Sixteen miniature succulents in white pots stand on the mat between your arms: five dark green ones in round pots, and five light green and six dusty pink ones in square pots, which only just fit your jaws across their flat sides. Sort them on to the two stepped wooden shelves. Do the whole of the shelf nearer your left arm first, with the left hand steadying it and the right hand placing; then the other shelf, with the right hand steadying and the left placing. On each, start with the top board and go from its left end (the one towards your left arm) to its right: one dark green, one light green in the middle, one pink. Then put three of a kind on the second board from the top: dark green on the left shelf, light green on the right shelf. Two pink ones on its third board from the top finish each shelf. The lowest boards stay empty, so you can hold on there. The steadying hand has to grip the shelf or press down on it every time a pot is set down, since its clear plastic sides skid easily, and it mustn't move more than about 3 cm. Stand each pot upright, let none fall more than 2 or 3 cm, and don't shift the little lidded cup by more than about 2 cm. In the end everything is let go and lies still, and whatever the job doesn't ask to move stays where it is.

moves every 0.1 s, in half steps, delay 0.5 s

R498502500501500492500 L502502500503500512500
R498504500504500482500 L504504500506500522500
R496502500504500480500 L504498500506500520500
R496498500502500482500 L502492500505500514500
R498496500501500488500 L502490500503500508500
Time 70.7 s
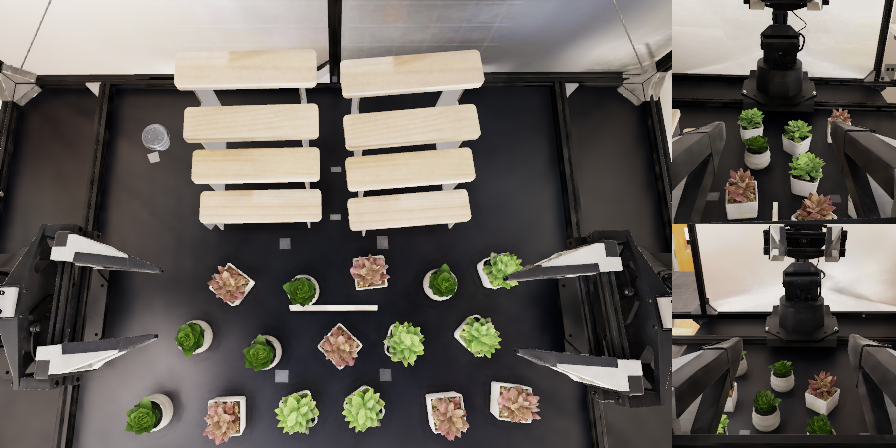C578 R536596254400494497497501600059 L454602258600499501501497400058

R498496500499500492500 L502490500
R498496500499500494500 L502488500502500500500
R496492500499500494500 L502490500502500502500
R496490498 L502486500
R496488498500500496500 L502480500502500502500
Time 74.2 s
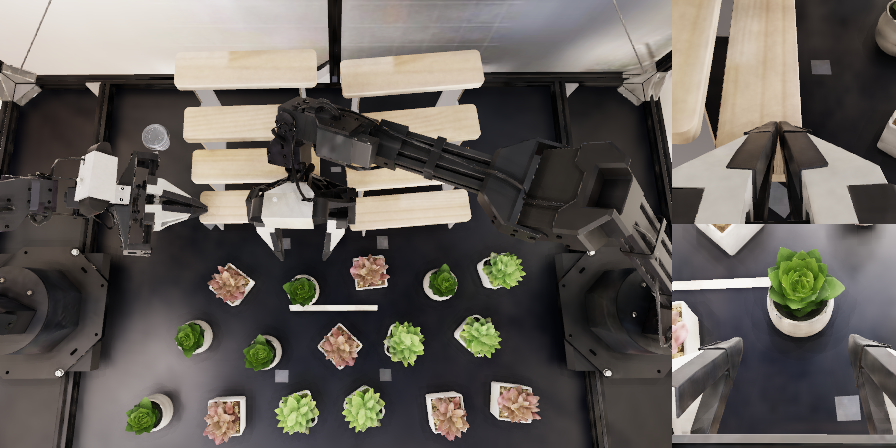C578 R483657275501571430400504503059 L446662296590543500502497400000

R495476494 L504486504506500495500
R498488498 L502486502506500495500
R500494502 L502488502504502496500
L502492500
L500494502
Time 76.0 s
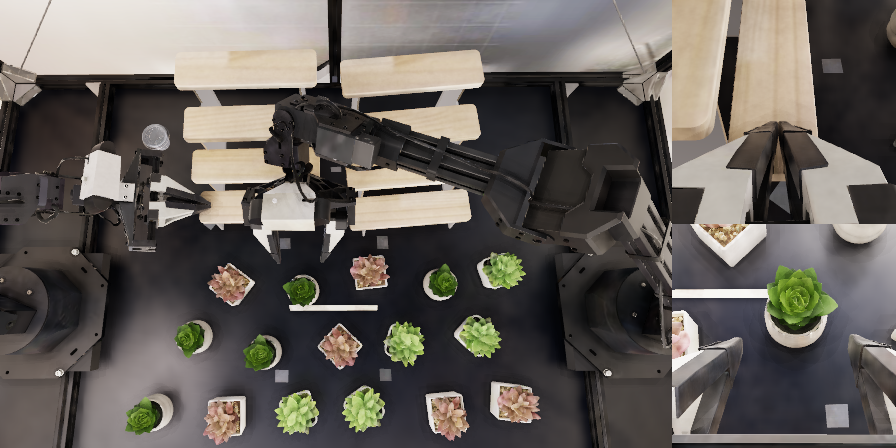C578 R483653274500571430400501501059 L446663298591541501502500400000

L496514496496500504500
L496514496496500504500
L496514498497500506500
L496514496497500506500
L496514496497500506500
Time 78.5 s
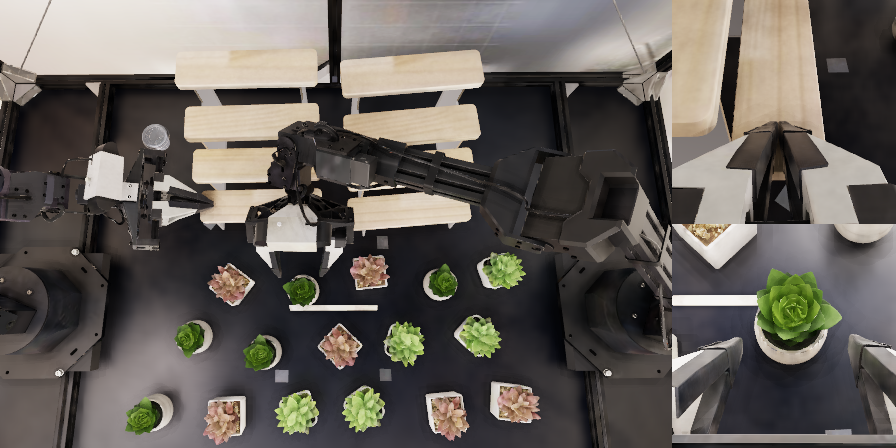C578 R482662269498571430400499501059 L447664298592539501501501400000

L495516494497500506500
L495514494496500504500
L495514494496500504500
L495516494497500506500
R501522490 L496514496496500504500
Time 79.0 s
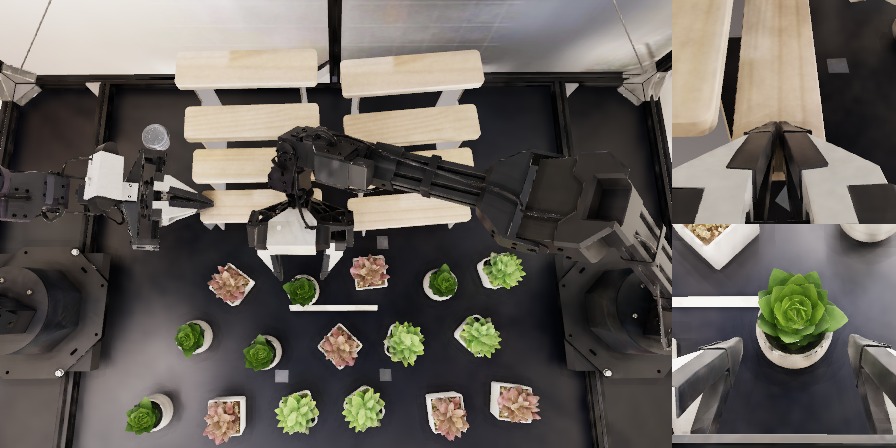C578 R482664268500571429400500501059 L447664298592539501501501400000

R500542478 L495516494497500506500
R500550474 L496514496497498506500
R500546474 L496514496496498504500
R501530484 L495514494497500506500
R501514494 L495514494497500506500
R502504500 L495516494497500506500
L496514496496500504500
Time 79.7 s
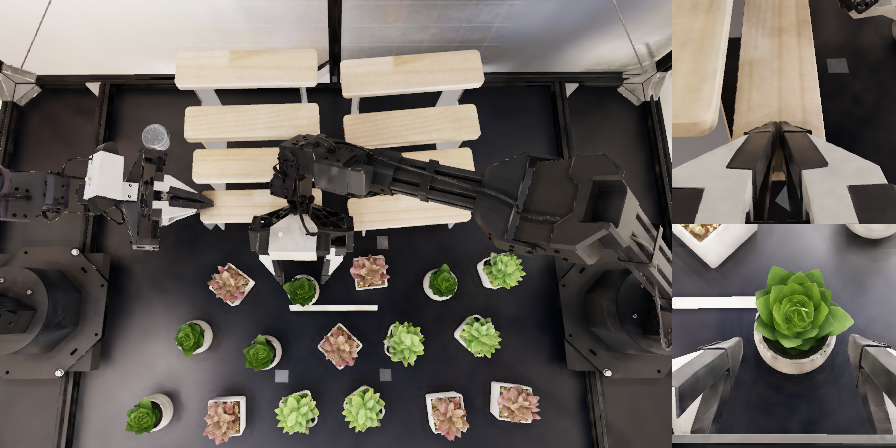C578 R482669266499571429400500501059 L447664298592539501501501400000

L496514496496498504500
L496516496496498504500
L495514494496500504500
L495514494497500506500
L495514494497500506500
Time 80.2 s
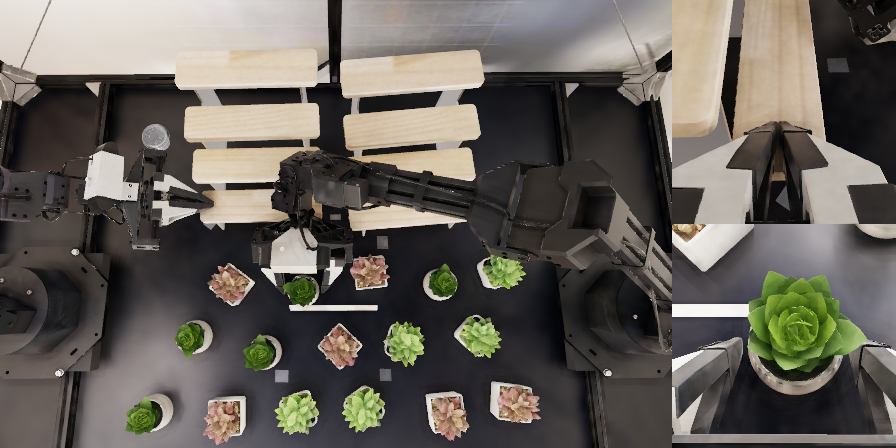C578 R482673264500571429400500501059 L447664298592539501501501400000

R500500500500500500470 L495514494497500506500
R500500500500498500470 L495514494496500504500
R500500500500500500479 L495514494496500504500
R500500500500500500479 L495514494496500504500
R498500500500500500479 L495514494497500506500
R498476500 L495514494497500506500
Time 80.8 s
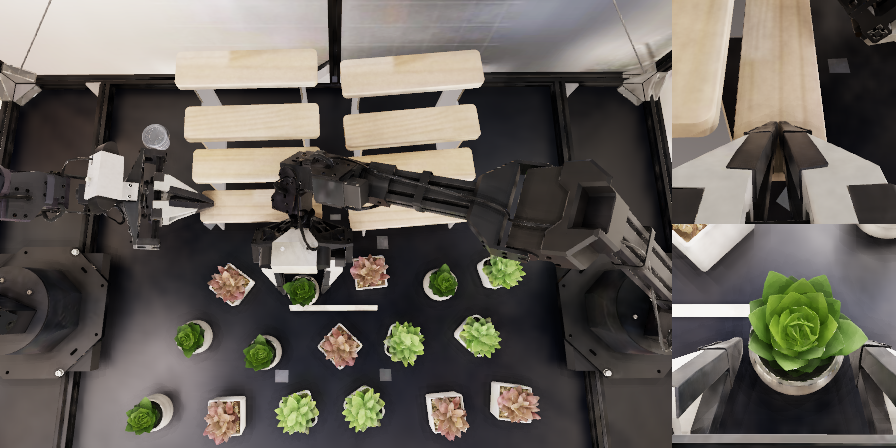C578 R482673263500571429400500501051 L447664299592539502501501400000

R500452502 L495516494497500506500
R493426511500508502490 L495516494496500504500
R482402524503516506490 L495514494496500504500
R463384555503540506490 L495514494496500504500
R449376587503560506490 L495516494497500506500
R442374612505574508490 L495514494497500506500
R438376622505580510490 L495514494497500506500
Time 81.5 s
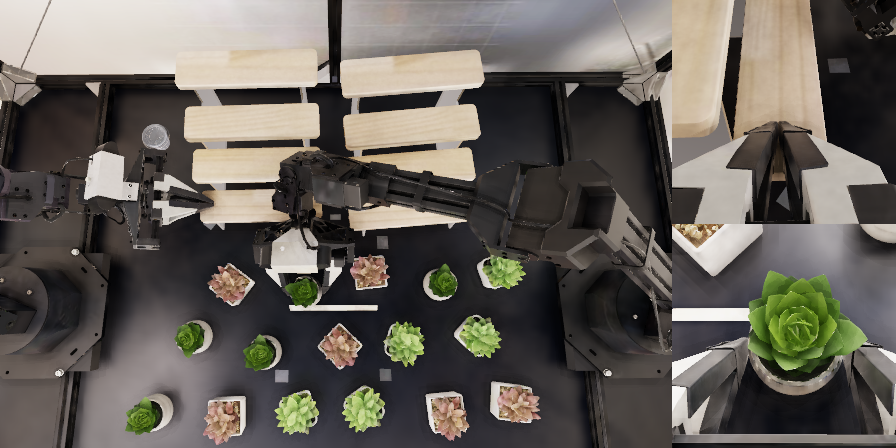C578 R483671263502570428400503501051 L447664299592539502501501400000

R438378618505582510490 L495514494497500506500
R440380616505582510490 L494514497496500504500
R444380613505582510490 L495514494496500504500
R448380613505582510490 L495514494496500504500
R452382613505582510490 L493514495497498506500
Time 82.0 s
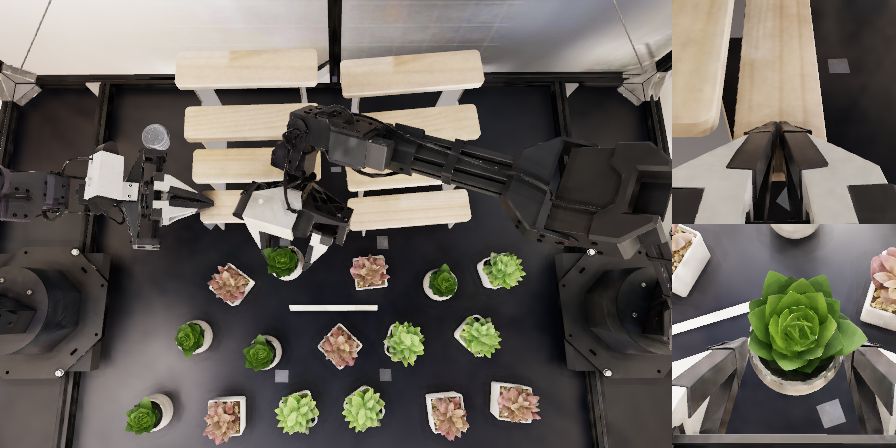C578 R475651278474571435409505541051 L447664299592539502501501400000

R454386616507582509490 L493514495497498506500
R460402616509582509490 L495514494496500504500
R464416614511580509490 L495514492494500505500
R469432607511580509490 L495514492494500505500
R473442601511578507490 L495514494496498504500
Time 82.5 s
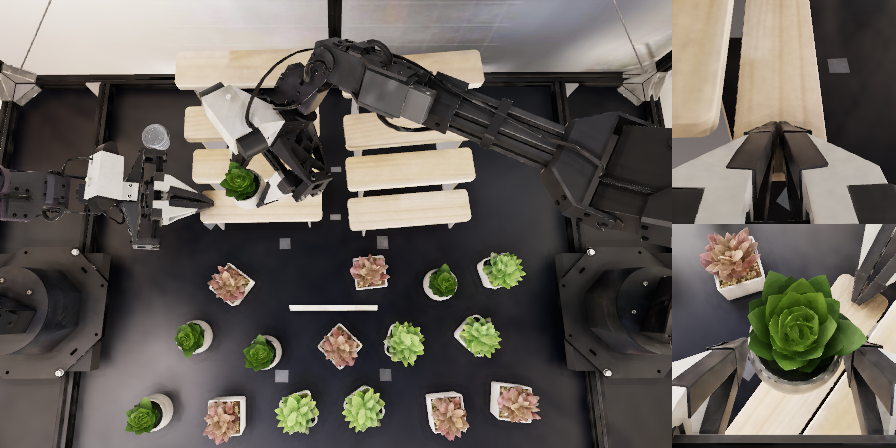C578 R464634301442573463451505587051 L447664299592539501501501400000

R475466582509568507490 L495514494496498504500
R478480568508560505490 L495516494496500504500
R482480552508544505490 L493516493497500506500
R487478539509532507490 L493516493497500506500
R492476525509518507490 L493516495497500506500
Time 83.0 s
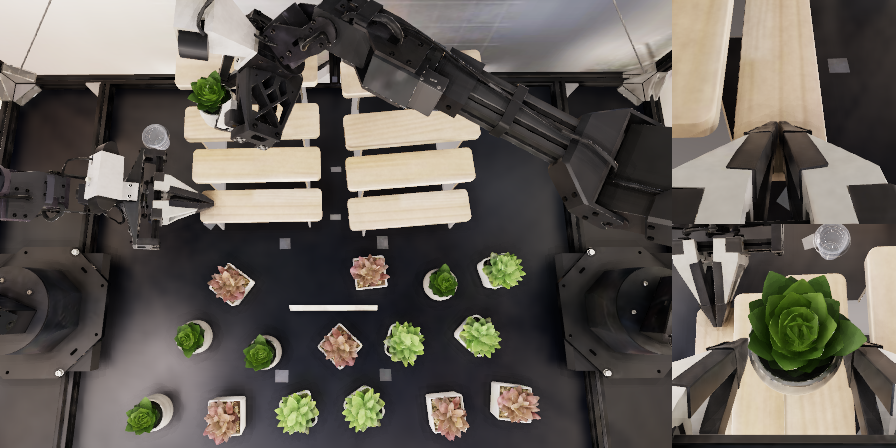C578 R458622324432573506513503599051 L447664299592539502501501400000

R493474515508508505490 L493516495497500506500
R495474507507502505490 L493516495497500506500
R494474503505500506490 L495516492497500506500
R494474503505500508490 L495514492497500506500
R494474503505502508490 L493514495497500506500
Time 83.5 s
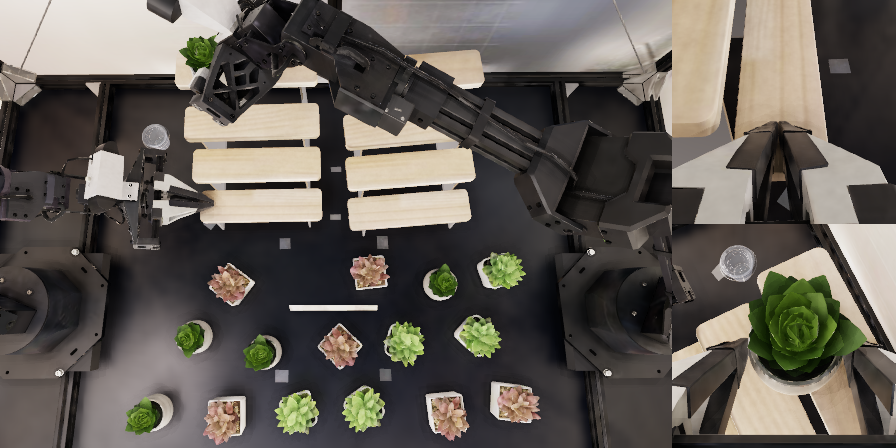C578 R456624334439573529544501590051 L447664299592539502501501400000

R496476502505500506490 L495514492497500506500
R498482500 L495514494496500504500
R498484498 L495516494496500504500
R500484500 L495516494494500505500
R500486500 L495514494497500506500
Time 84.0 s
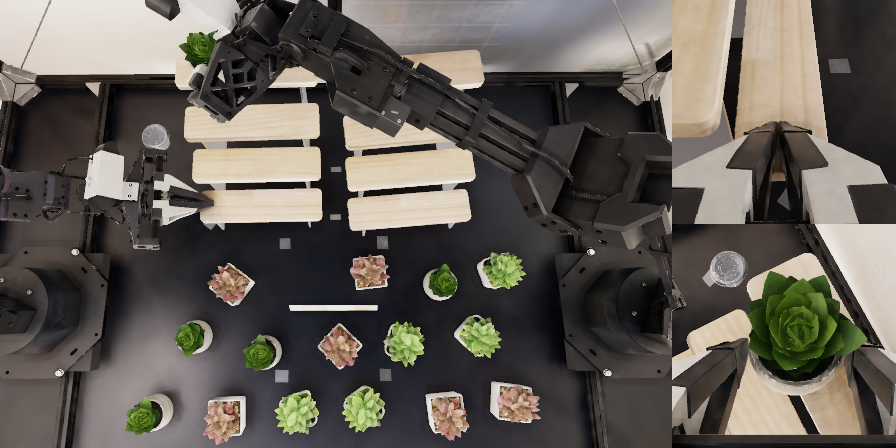C578 R455623335438572531544500590051 L447664299592539502501501400000

R500486500 L495514494497500506500
R500488500 L495514492497500506500
R500492500 L495514492497500506500
R502492500 L493514495497500506500
R500496500 L495514494496500504500
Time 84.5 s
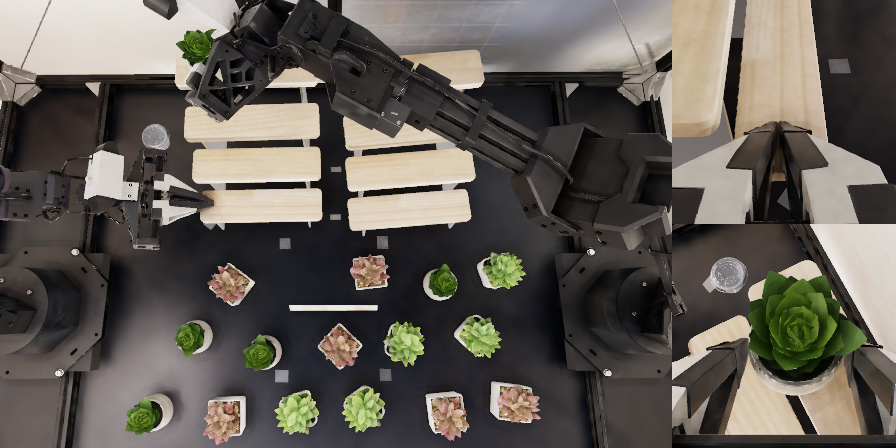C578 R455622335438572531544499590051 L447664299592539502501501400000

L495514494496500504500
L495514492494498505500
L493516493494498505500
R494514503 L495516492494500505500
R488524505 L495516492497500506500
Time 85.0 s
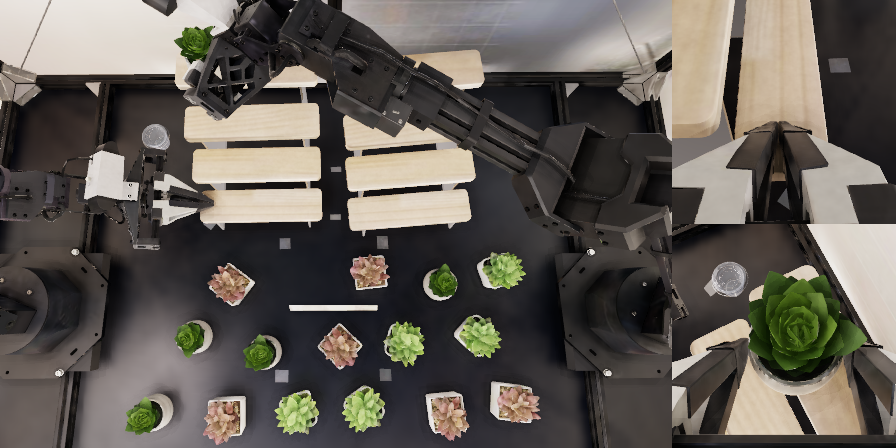C578 R455620335437571532544499590051 L447664299592539502501502400000

R487534507 L495514492497500506500
R489550507 L495514492497500506500
R492554505 L495514492497500506500
R494550503495500494490 L495514492496500504500
R498550502495500492490 L495514492496500504500
R498544502497500494490 L495514492494500505500
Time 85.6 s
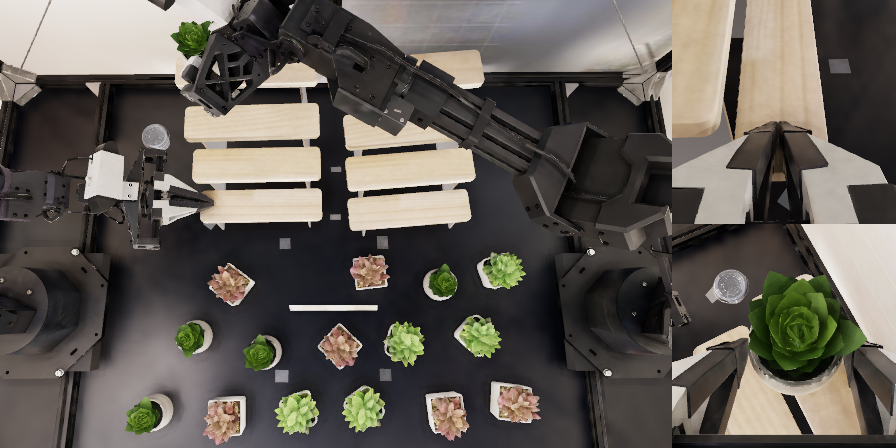C578 R454619335435569532544499590051 L447664299592539502501501400000

R500536502 L495514492494500505500
R500538502497500494490 L495514494496500504500
R500532502497500494490 L493516493494500505500
R500530502497500494490 L495514494496500504500
R500526502 L495516492497500506500
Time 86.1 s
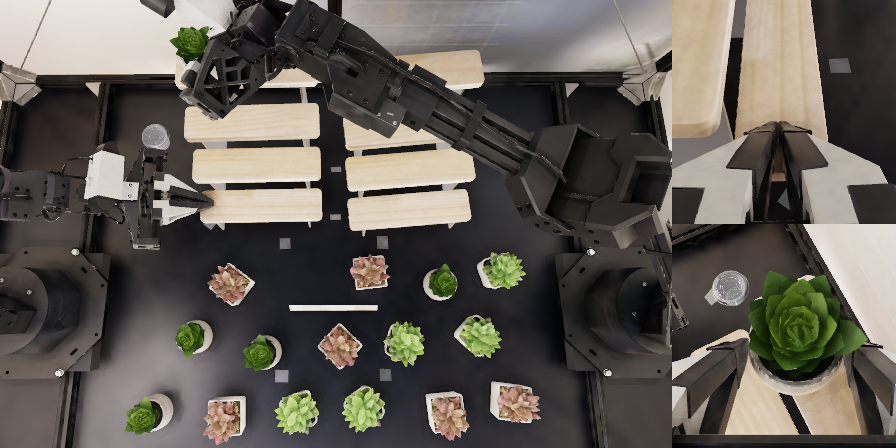C578 R453622335435569532544500590051 L447664299592539502501501400000

R500516502 L495516492497500506500
R500510502 L495516492497500506500
R500508502 L493516493497500506500
R500508502 L493516493497500506500
R500506502 L495516492497500506500
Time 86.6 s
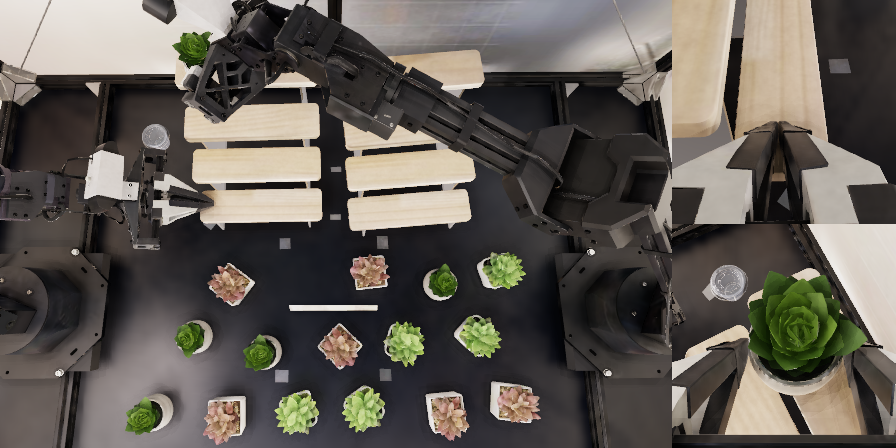C578 R453625335436571531544500590051 L447664299592539502501501400000

R502506502 L495516492497500506500
R502506502500500498514 L495514492497500506500
R502506502500500498508 L493514493497500506500
R502506502500500498506 L493514493497500506500
R502496502 L493516493494498505500
R502494502 L493516493494498505500
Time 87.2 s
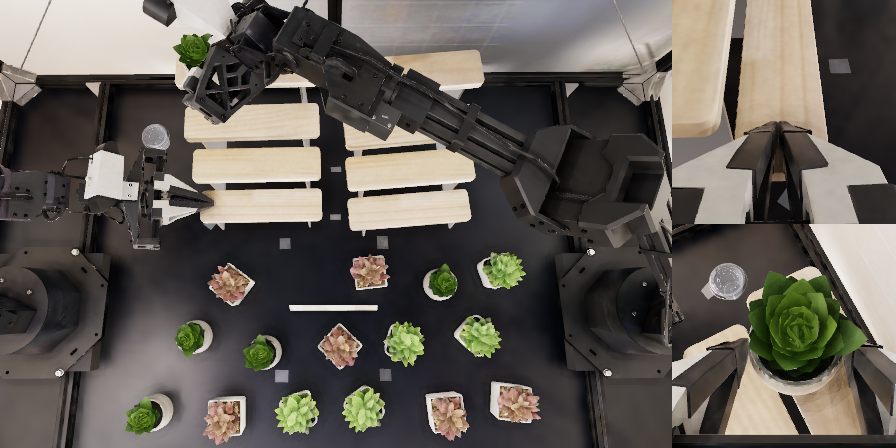C578 R453625336436570531544500590051 L447664299592539502501501400000

R502494502 L495514494496500504500
R504476496 L495516492497500506500
R507462493500500504500 L495516492497500506500
R515438489 L495516492497500506500
R525416488 L493516493497500506500
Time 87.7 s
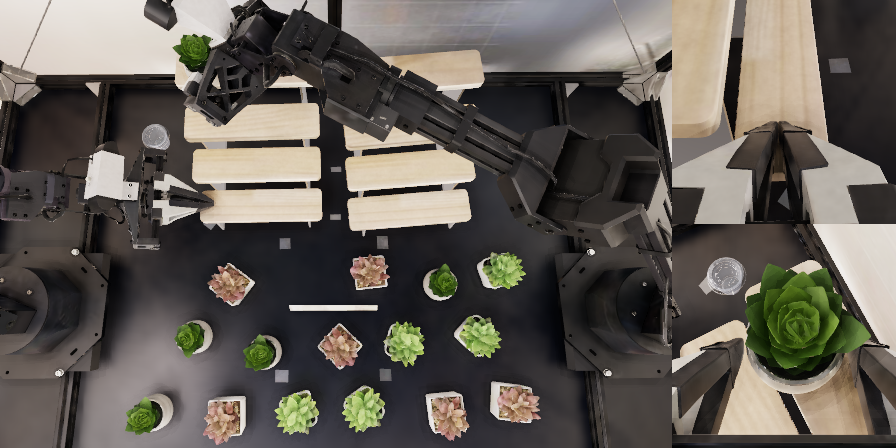C578 R453627336437571531544499590057 L447664299592539502501501400000

R540428478500490500500 L493514493497500506500
R552448473497480494500 L495514492497500506500
R579484457493458485500 L495516492495500507500
R602512449492440477500 L493516493494500505500
R619526441492430477500 L493516493496500504500
R623536437492428481500 L495514492496500504500
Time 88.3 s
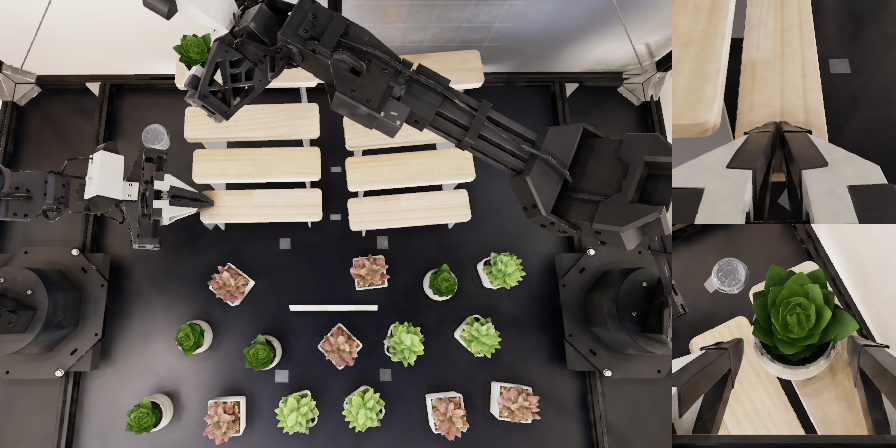C578 R456620333437572530542499591057 L447664299592539502501501400000

R624538429495426486500 L495514492497500506500
R626542425497424488500 L495516492497500506500
R628544423497422492500 L493516493497500506500
R630548424495422492500 L495516492497500506500
R630550424493424495500 L495516492497500506500
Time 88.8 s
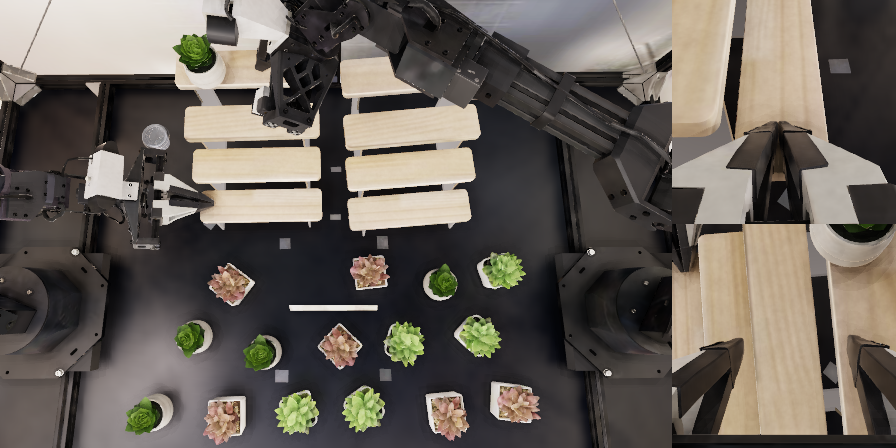C578 R477623323444583500495497600057 L447664299592539502501501400000

R630550424494424497500 L495516492497500506500
R630550426494424497500 L493516493497500506500
R632552424494424497500 L493516493497500506500
R634554426492426497500 L495516492497500506500
R636554426490426495500 L495516492497500506500
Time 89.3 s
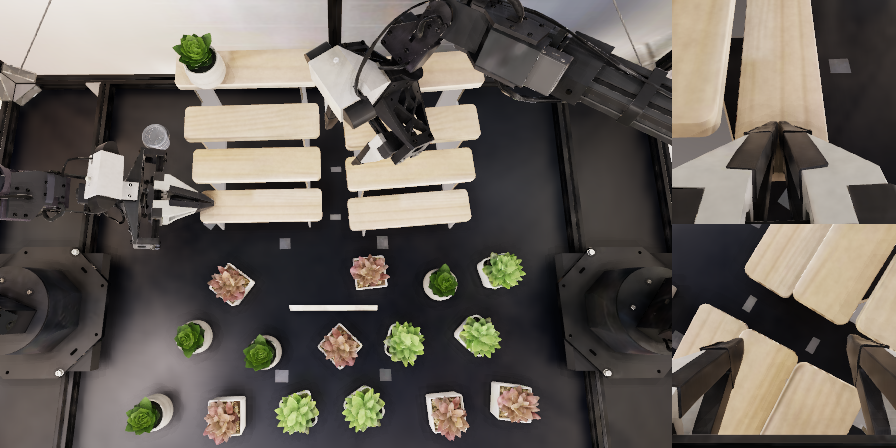C578 R504634307460587470436498577057 L447664299592539502501501400000

R636556426490426495500 L495516492497500506500
R636556426487424493500 L493516493497500506500
R625550435487432493500 L493516493497500506500
R613544440487438491500 L495514492497500506500
R588534452489454491500 L495514492497500506500
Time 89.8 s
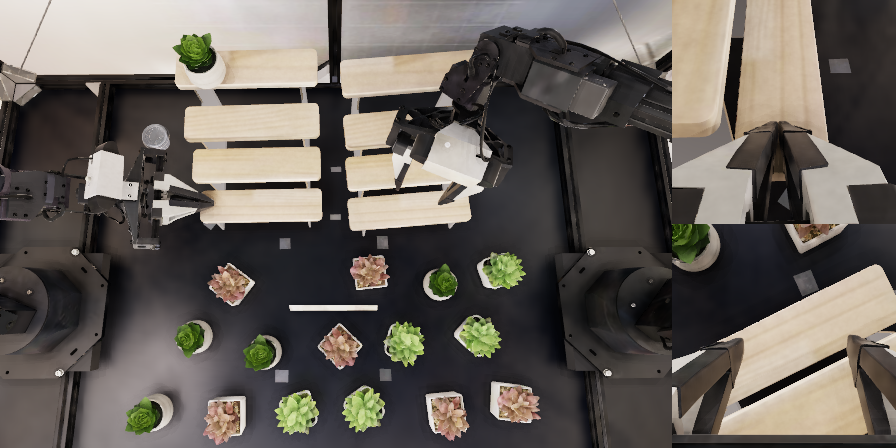C578 R531644292485586452403497526057 L447664299592539502501501400000

R567526458489466491500 L495516492495500507500
R540518470491482493500 L493516493494500505500
R522512480493492495500 L493516493496500504500
R513508485493496495500 L495514492496500504500
R511506485493498495500 L495516492497500506500
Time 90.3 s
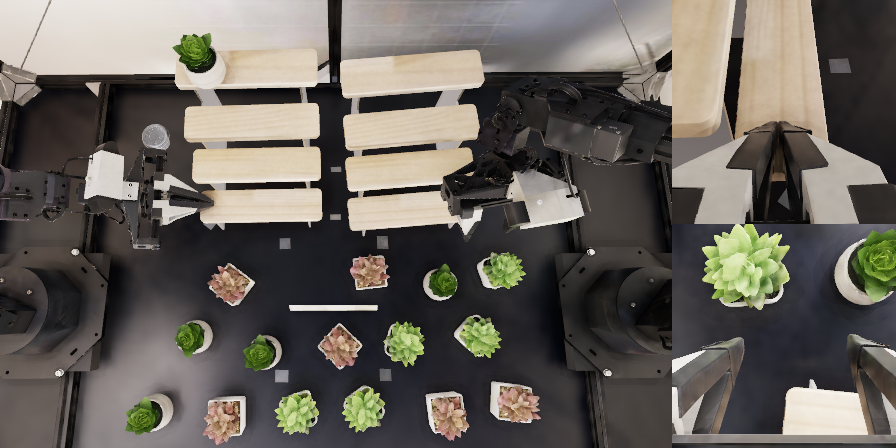C578 R555653281512585448403498476057 L447664299592539502501502400000

R509506485493498495500 L495516492497500506500
R509506485493498495500 L495516492497500506500
R509504487495498494500 L493516493497500506500
R505504492496500496500 L493516493497500506500
R502504496 L495516492497500506500
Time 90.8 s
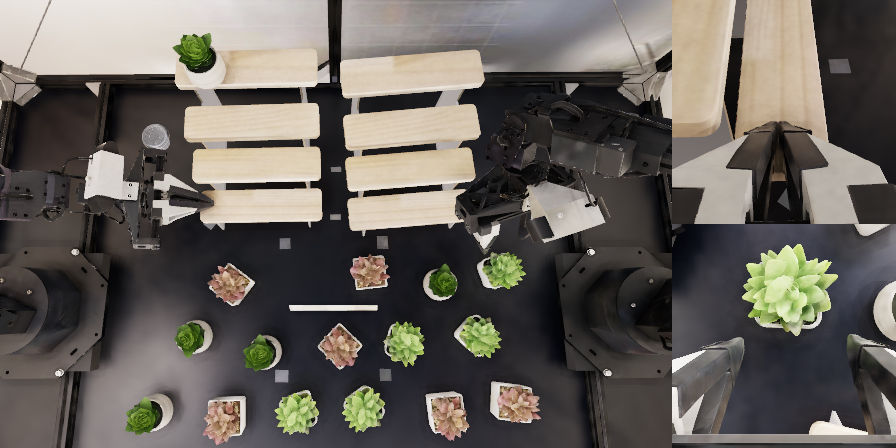C578 R559655279516584448405499469057 L447664299592539502501501400000

L495516492497500506500
L495516492497500506500
L493514493497500506500
L493514493497500506500
R503524494500504500500 L495514492497500506500
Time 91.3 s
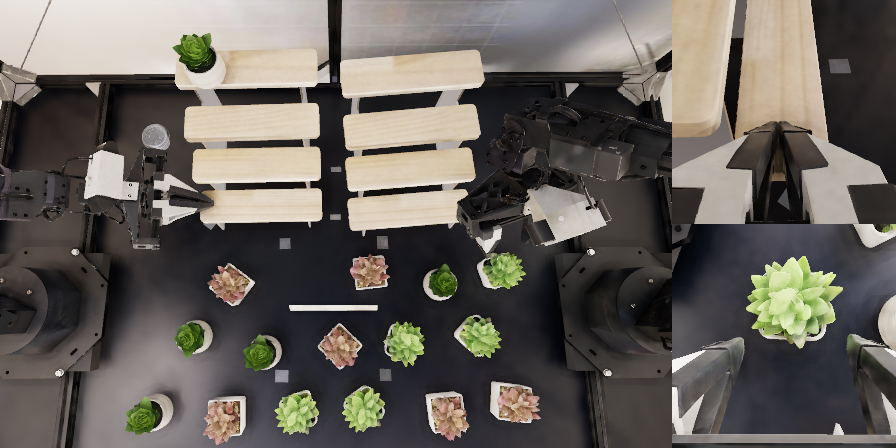C578 R560655277518582446405500468057 L447664299592539502501501400000

R507548487500508498500 L495516492497500506500
R507558485500508498500 L495516492496498504500
R507554485 L495516492494500505500
R503532492 L495516490495500507500
R502516496 L493516493495500507500
R500504498 L495516492497500506500
L495516492497500506500
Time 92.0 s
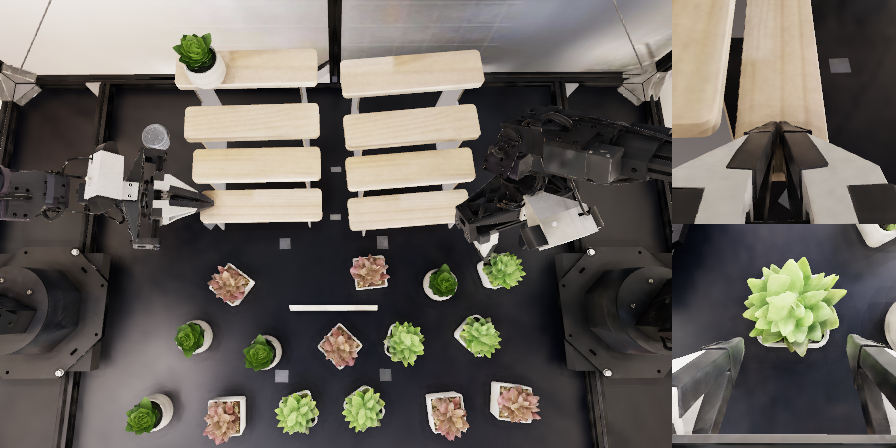C578 R561661276517582445404501471057 L447664299592539502501502400000

L495516490495500507500
L493516493495500507500
L493516493497500506500
L495516492497500506500
L495516492497500506500
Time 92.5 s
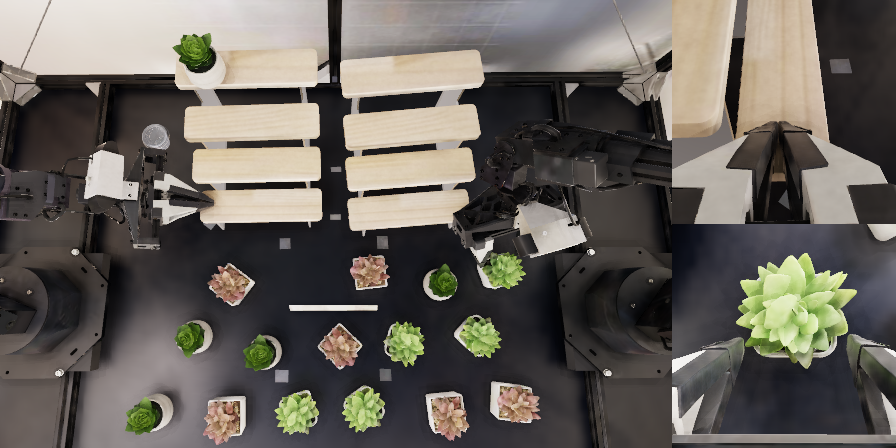C578 R561665275517582445404501472057 L447664299592539502502501400000

R503520494 L495514492497500506500
R505538490500502500500 L493516493497500506500
R505544488 L493516493497500506500
R505540490 L493514493494500505500
R503524494 L493514493494500505500
R502510496 L495516490496500504500
L495516492497500506500
L495516490495500507500
L495516492495500507500
L495516492497500506500
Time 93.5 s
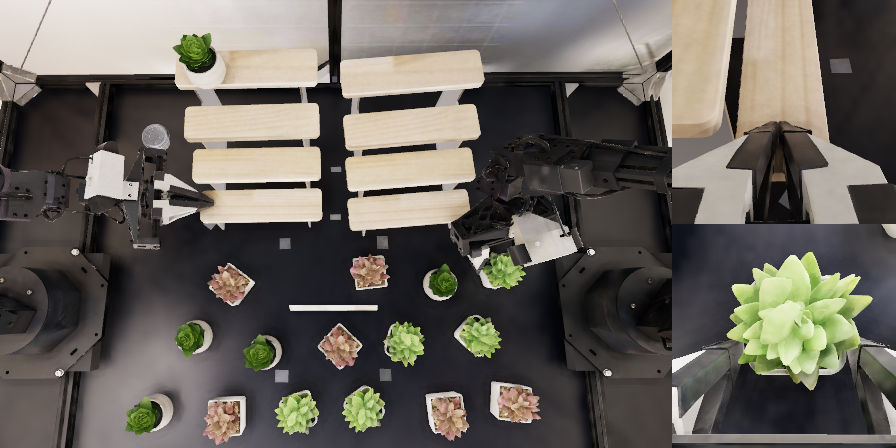C578 R562673273516582445404501473057 L447664299592539502501501400000

L495516492497500506500
L495514492497500506500
L493514493497500506500
R500500500500500500472 L493514493497500506500
R500500500500500502472 L495514492494500505500
R500500502500500500482 L495514492494500505500
R500500500500500500482 L495516492496500504500
R500500500500500500482 L495516492496500504500
R500478500 L495516492495500507500
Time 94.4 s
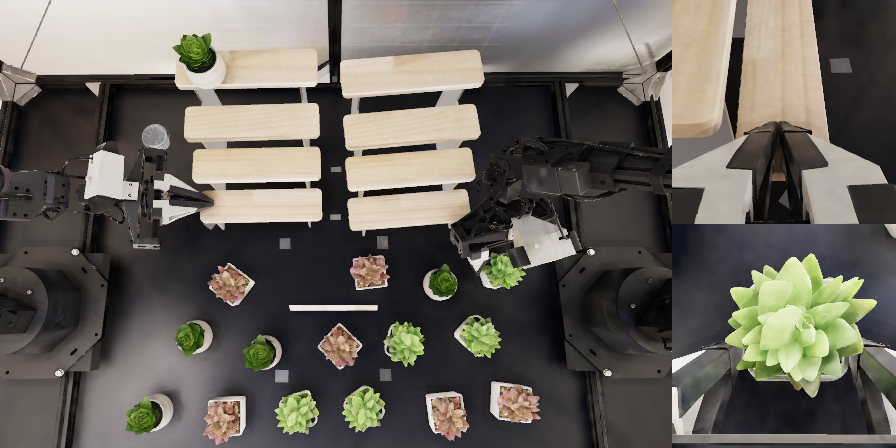C578 R562673272516582445404501473048 L447664299592539502501502400000

R500458500 L495516490497500506500
R487438509500508502490 L495516492497500506500
R475428516502516502490 L495514492497500506500
R440422543502538502490 L495514492497500506500
R411416566502556502490 L493514493495500507500
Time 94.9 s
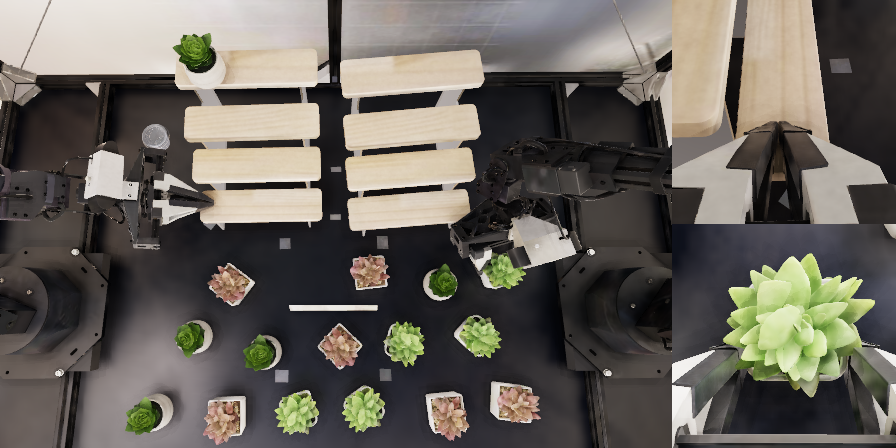C578 R562673272516582445404500472048 L447664299592539502501501400000

R393416582502568504490 L495514492494500505500
R385418586502572504490 L495516492496500504500
R383418587502572504490 L495516492496500504500
R381418589502572504490 L495516492496500504500
R381416589503572506490 L495516490497500506500
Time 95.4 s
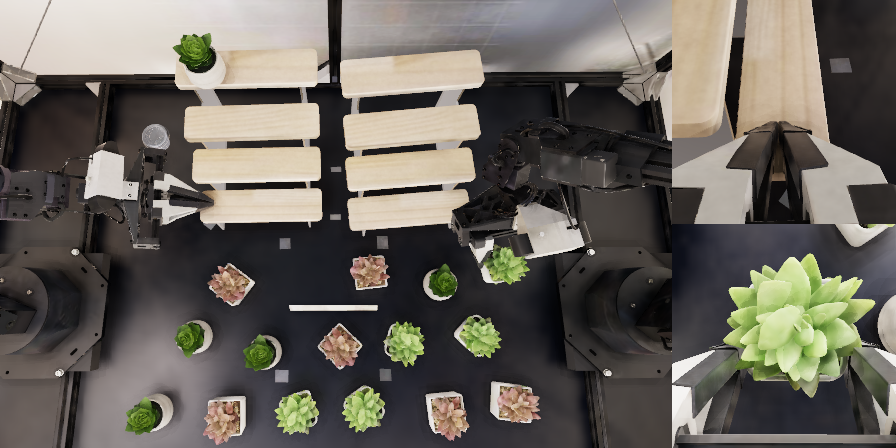C578 R555659276507581442401502490048 L447664299592539502501501400000

R379414589503572506490 L495514492497500506500
R379414589503574506490 L495514492497500506500
R377412585503574508490 L495514492497500506500
R371410584505574508490 L495514492495500507500
R366410578505572508490 L493514493496500504500
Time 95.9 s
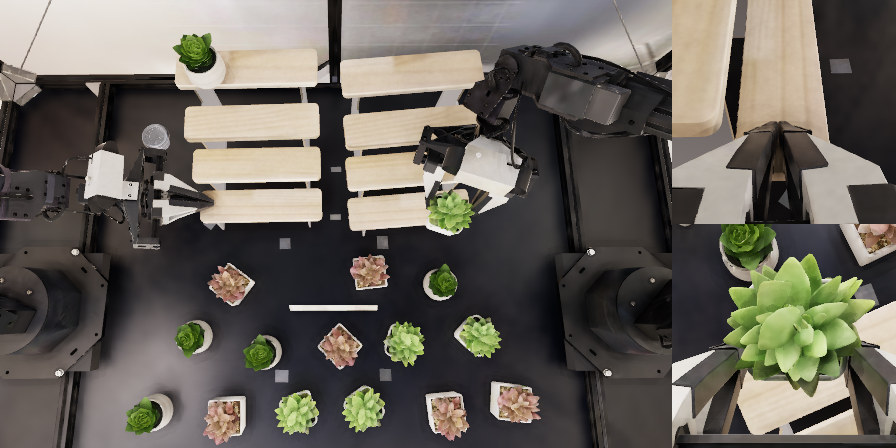C578 R532643294478583448410503544048 L447664299592539502501501400000

R367414580507574509490 L495514492496500504500
R367418584509576509490 L495516492496500504500
R372428592509578509490 L495516492496500504500
R376434593509578509490 L495516490497500506500
R391448588509570509490 L495514490497500506500
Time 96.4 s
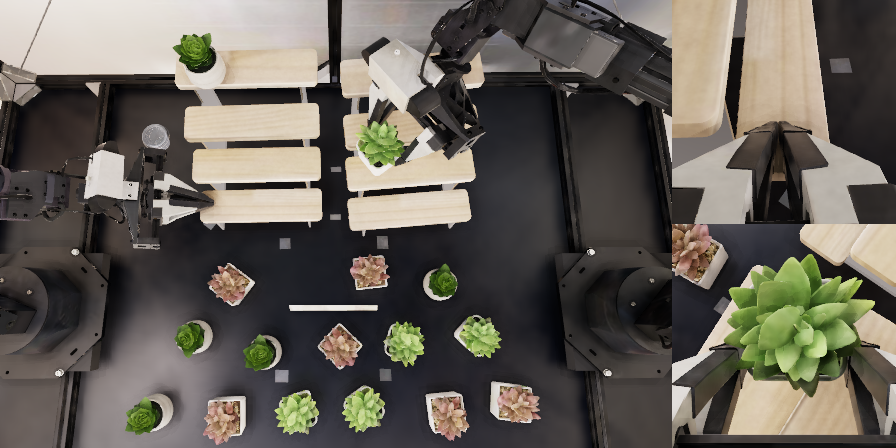C578 R507629312454583469450505586048 L447664299592539502501501400000

R406456577511562509490 L495514492497500506500
R431462556511546509490 L493514493495500507500
R450462543509534509490 L493514493494500505500
R470460525509518509490 L495514492496500504500
R483458514507508509490 L495516492497500506500
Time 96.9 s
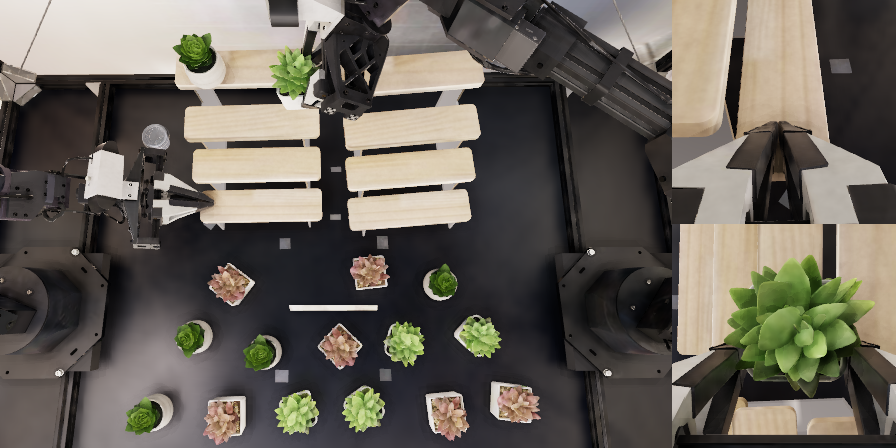C578 R482622330447584501508503600048 L447664299592539502501501400000

R491456509507504509490 L495516492496500504500
R492454505507502509490 L495516492496500504500
R492454503505502510490 L495516492496500504500
R492456503505502510490 L495516490497500506500
R494464501505500508490 L495516492497500506500
